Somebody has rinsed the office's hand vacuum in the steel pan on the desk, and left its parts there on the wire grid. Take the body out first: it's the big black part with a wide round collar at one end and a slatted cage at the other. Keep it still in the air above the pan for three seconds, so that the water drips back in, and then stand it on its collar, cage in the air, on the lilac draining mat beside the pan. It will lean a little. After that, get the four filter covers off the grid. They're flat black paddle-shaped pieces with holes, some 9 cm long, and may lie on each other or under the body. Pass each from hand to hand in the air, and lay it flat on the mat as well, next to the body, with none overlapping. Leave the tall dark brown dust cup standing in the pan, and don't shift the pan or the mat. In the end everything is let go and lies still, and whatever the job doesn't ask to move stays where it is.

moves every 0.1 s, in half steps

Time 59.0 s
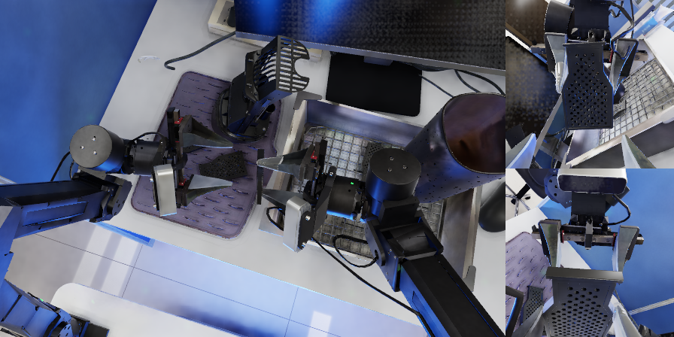C573 R504647297405517528504421561051 L492650303599496489495574433067

R496484492500492508490
R498490494500496504490
R496492494
R496492494
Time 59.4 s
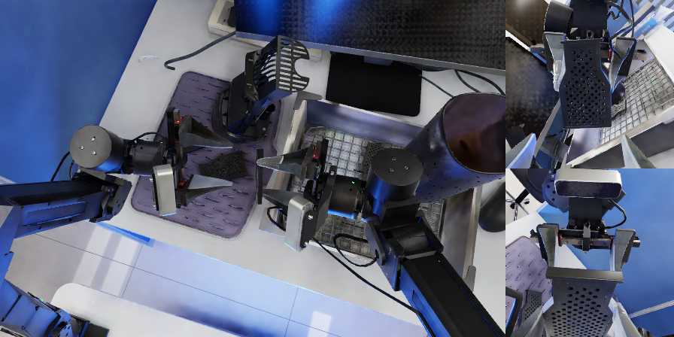C573 R504647297405515527504421561051 L492650303599496489495574433067

R498492494
R498494494
R498494496
R498496498
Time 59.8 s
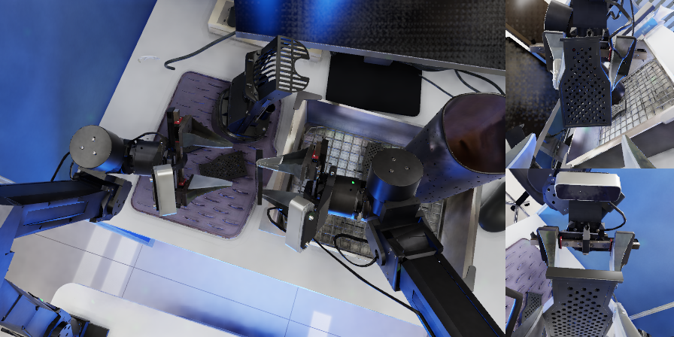C573 R504646296405515526504421561051 L492650303599496489495574433067

hold
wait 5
L520500497498500504500
L536500497494500504500
L540502498492500506500
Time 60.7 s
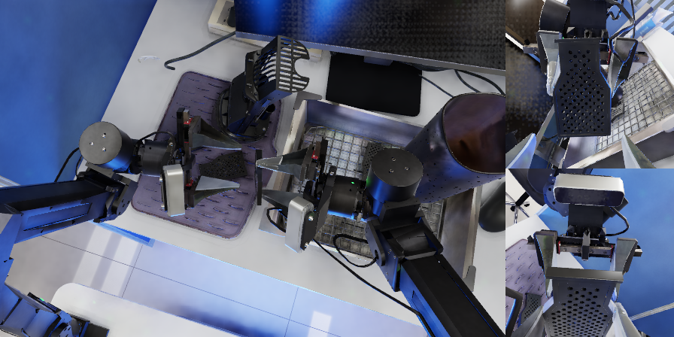C573 R504646296405515526504421561051 L496650302599498488493572431067

L522502503
L518500501
L520498499498498502500
L522498499
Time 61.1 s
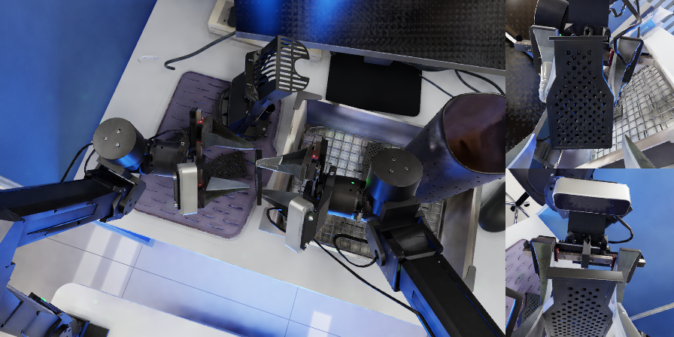C573 R504646296405515526504421561051 L500651302599499488492570429067

L518498501498500502500
L514498499
L514500499498500502500
L516502499
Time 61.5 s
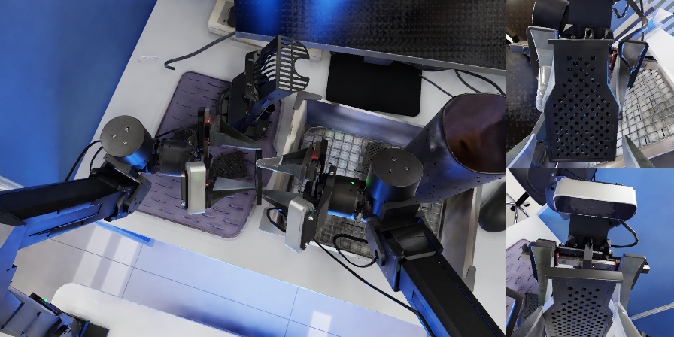C573 R504646296405515526504421561051 L503650302599500487491569429067

L514502499498498502500
L508502500
L504500502
L502498502500500502468
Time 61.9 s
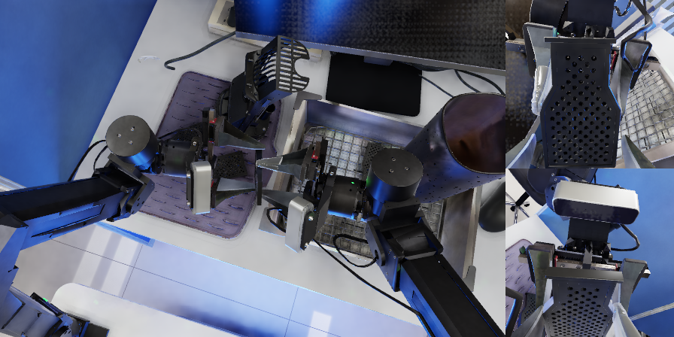C573 R504646296405515526504421561051 L504651302599501487490568428061

L502498500502500500468
L502498500502500500481
L500496502502498500485
L500496502502498500485
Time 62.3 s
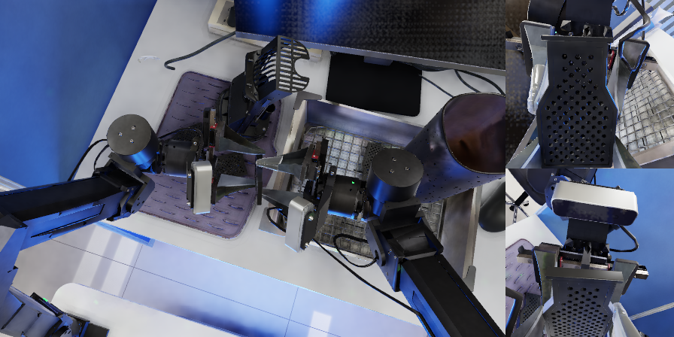C573 R504646296405514526505420560051 L504651301599501487489568427051

L502496502502498500485
hold
hold
hold
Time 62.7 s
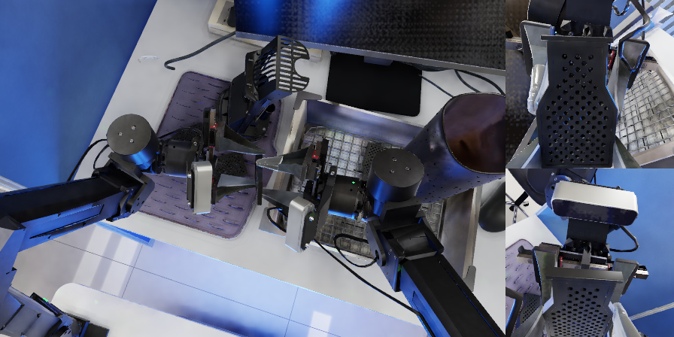C573 R504645296405514526505420560051 L504651301599502487489568427051

hold
R500502500498500500520
R500502500498500500520
R500502500500500500514
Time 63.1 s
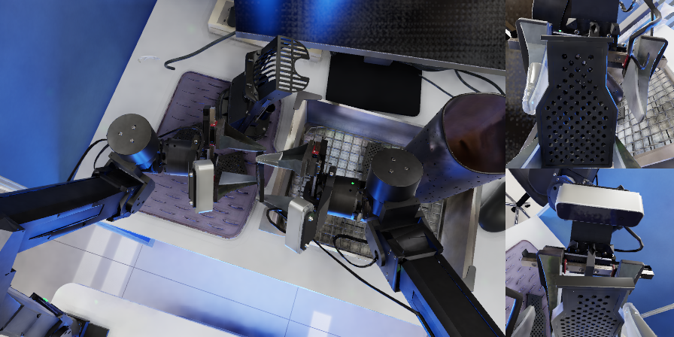C573 R504646296404515526504421561068 L504650302599501490492569428051

L498504494
L498504494
L498504494
L498504496
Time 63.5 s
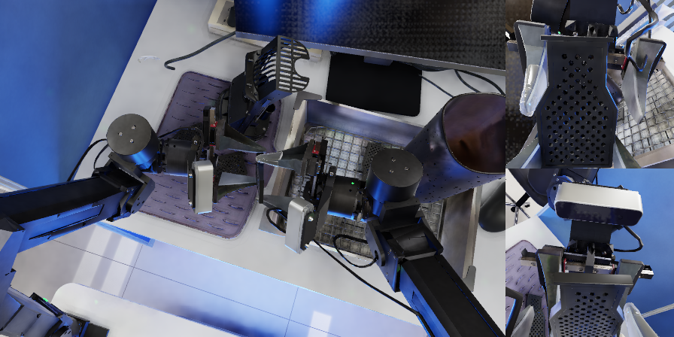C573 R504646296404514526504421561069 L504650302599501488491569428051

R530504499502506492500 L484514509490494506490
R558508496501512486500 L471524521483488515490
R552522500503518474500 L475536525477482523490
R526538507505520464500 L485546523473478527490
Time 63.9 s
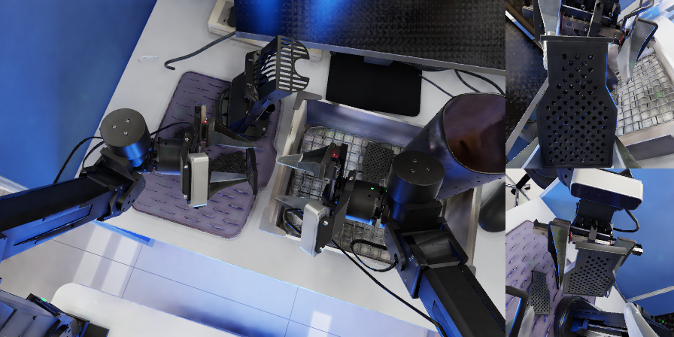C573 R512648296409524533501420560069 L500654305599510496491561421051

R512548508504520458500 L489554516471478531490
R514542509506518456500 L489554514473478533490
R518536507508514456495 L486552509473480533490
R522534503508512454495 L482550505475482535490
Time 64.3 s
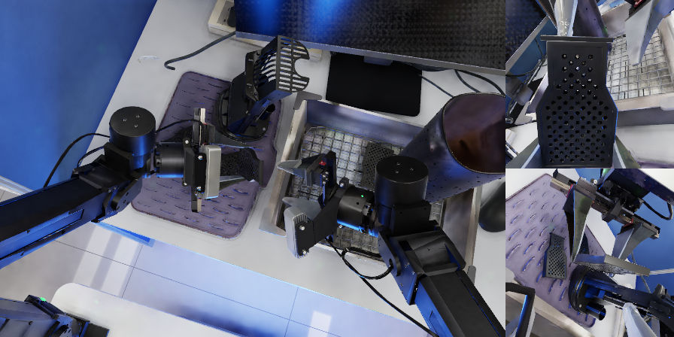C573 R514656297422546543485420558066 L498664308595530506492544411051

R526528501506508454500 L480546499475484535490
R528522501506506454500 L478544495475484537490
R532516499508504454500 L476540493475484537490
R536514499508502452500 L474534491477484537490
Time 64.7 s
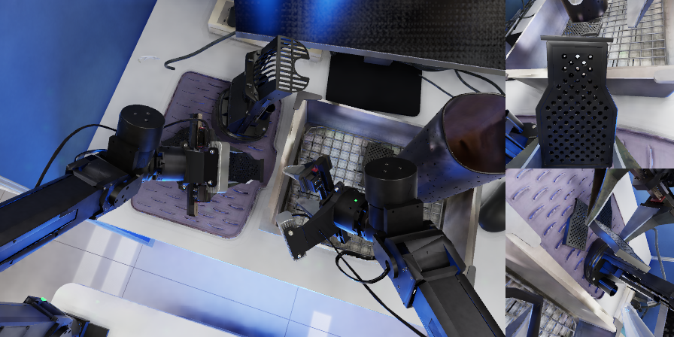C573 R519660297439564547464425556065 L494671308585552510494528404051

R538510503506502454500 L472526489477484537490
R540510502506502454500 L472520489477482539490
R544514504506500454500 L470516489479482539490
R550518508504498454500 L467512487479480539490
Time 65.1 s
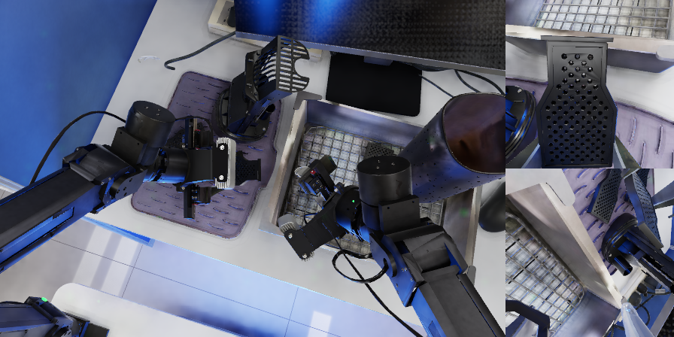C573 R526662298459576550445436553065 L489674307569571512500517401051

R554520512504496452500 L465512481479480539490
R556524510502496450500 L463514475479480539490
R558524510500496450500 L461520469479482539490
R558524510498494452500 L459522468480482541490
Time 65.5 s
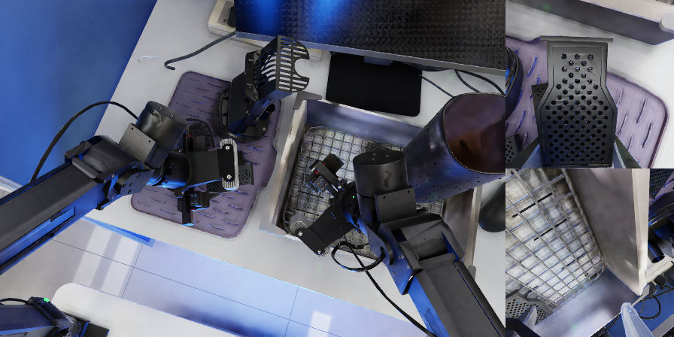C573 R535666300481584550428453551065 L483676303549587510508507401051

R560522508496494452500 L457526464480482541490
R560522506494494452500 L452530460482482543490
R542512504497496468500 L467520471487488529490
R536510503495494470500 L475516477491490522490
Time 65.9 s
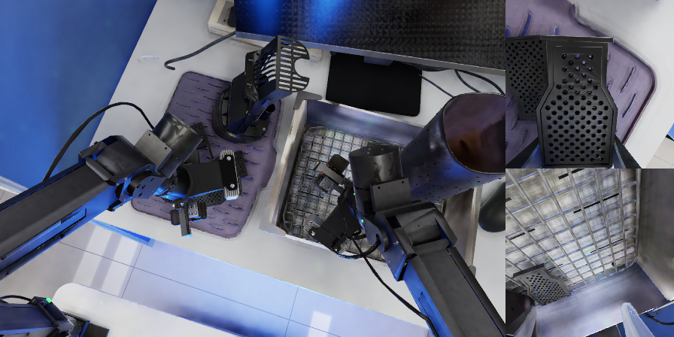C573 R543670302499588548417472549065 L476680298529596506516501401051

R538508503495494470500 L477514481493490520490
R542510500495496468500 L477516477491492520490
R528506499495498478500 L483512485493494514490
R524504501495498482500 L488506490496496508490
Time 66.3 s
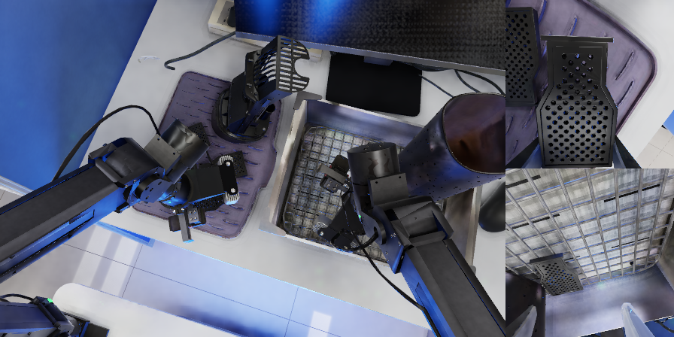C573 R548672302510588546413485547065 L474682295520598504520500402051

R524504501495496482500 L492504492498498506490
R524504499495496482500 L492504490496498506490
R524502499495498482500 L492504490496500506490
R524502499495498482500 L490504490496500506490
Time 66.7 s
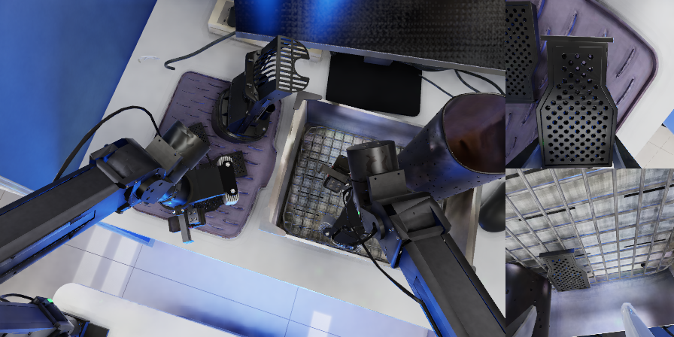C573 R551673303516588545411493545065 L473682295518598504521500402051

R524502499495498482500 L492504490496498506490
R520502497495498484500 L492504490496498506490
R514500497498498490500 L494504492496500506490
R510498498498500494500 L494504494
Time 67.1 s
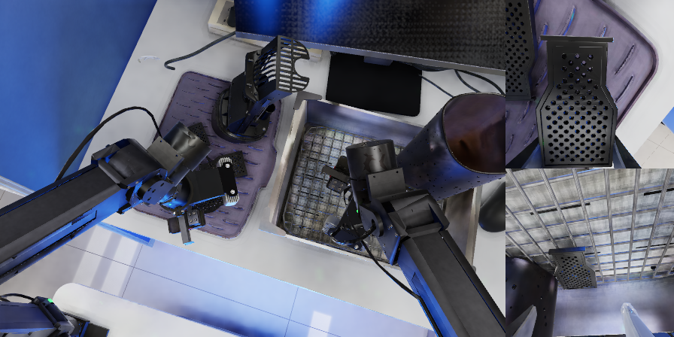C573 R553673303520588544410498544065 L473682294517599503522499402051

R508498498 L496502494
R508498498 L496500494
R508498498 L496500496
R506500498
